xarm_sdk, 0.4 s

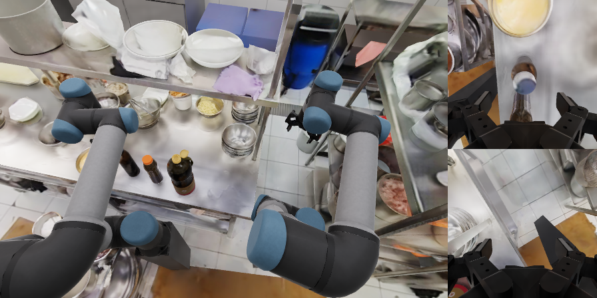R 332 -309 315, 2 0 -100, -66 -75 -1, 85. L 327 456 286, 0 0 -100, 97 -25 0, 85. Camera -192 32 1047, 53 -3 -85, -3 -100 2
right.set_servo_cartesian([332.5, -308.5, 315.2, -179.3, -0.5, -41.4])
right.set_gripper_position(850)
left.set_servo_cartesian([327.3, 455.9, 285.7, -179.9, 0.2, 75.4])
left.set_gripper_position(848)

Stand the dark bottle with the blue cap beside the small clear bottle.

left.set_servo_cartesian([328.2, 455.9, 287.5, -180.1, 0.1, 75.4])
left.set_gripper_position(847)
